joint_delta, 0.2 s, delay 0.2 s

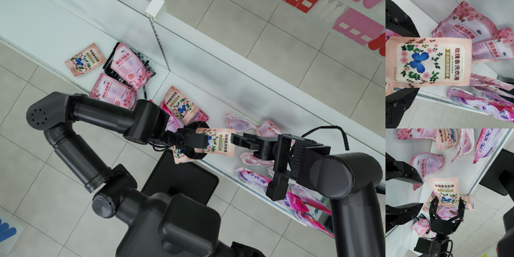R joints 21 -156 -41 -86 5 -72 3, 367 -27 279, 0 51 -86, -48 75 45, 45. L joints 59 112 78 -146 116 47 19, 312 49 108, 31 -57 -77, -90 -43 -4, 99. Camera 265 93 989, 7 4 -100, 51 -86 0

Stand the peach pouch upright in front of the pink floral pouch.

R500500500500500500500499 L580402475457333374423459
